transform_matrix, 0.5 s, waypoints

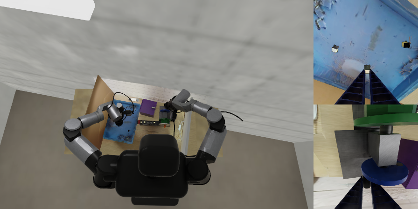R 433 -112 90, 0 17 -99, 2 99 17, 17. L 328 277 61, -1 0 -100, -93 -36 1, 10. Camera 66 -12 1362, 30 0 -95, 2 -100 1
right matrix: -1.000 0.016 -0.002 0.433 0.015 0.986 0.168 -0.112 0.004 0.168 -0.986 0.090; gripper: 0.017
left matrix: 0.361 -0.932 -0.011 0.328 -0.932 -0.361 0.001 0.277 -0.005 0.010 -1.000 0.061; gripper: 0.010

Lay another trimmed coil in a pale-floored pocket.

right matrix: -1.000 0.018 -0.002 0.433 0.017 0.985 0.169 -0.112 0.005 0.169 -0.986 0.090; gripper: 0.000
left matrix: 0.801 -0.599 -0.014 0.325 -0.599 -0.801 -0.007 0.160 -0.007 0.014 -1.000 0.091; gripper: 0.000
